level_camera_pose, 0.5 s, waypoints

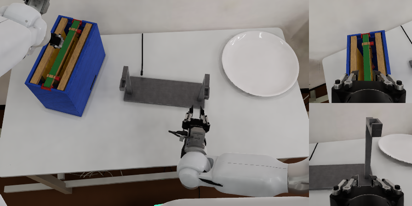R 153 995 422, 14 49 86, 99 0 -16, 28. L -317 786 560, -4 89 45, 94 19 -29, 36. Camera 1081, 0 91 40, 100 0 0
R538749355514549586599500484028 L421696390496589545594519471036

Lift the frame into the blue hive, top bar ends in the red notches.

R536742347513549586599501485050
